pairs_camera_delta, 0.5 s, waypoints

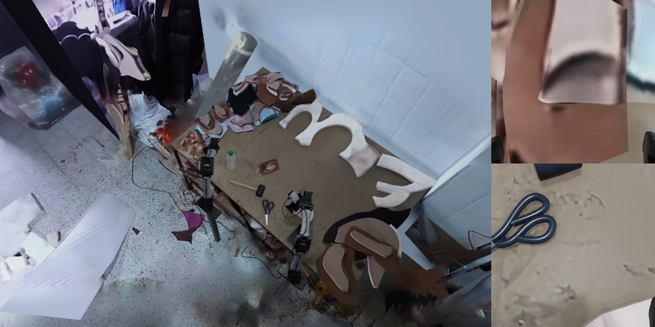R 324 277 2470, -49 -5 87, 67 -66 34, 98. L -299 -131 2865, -29 -15 94, 87 -45 20, 84. Camera 2525, 0 -45 -89

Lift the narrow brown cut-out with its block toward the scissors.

R: position x=+0 y=+0 z=+0 rotation rx=-0.1 ry=+0.0 rz=+0.0 grip=+1 | L: position x=-4 y=-6 z=+9 rotation rx=+2.8 ry=-2.0 rz=-0.2 grip=-1
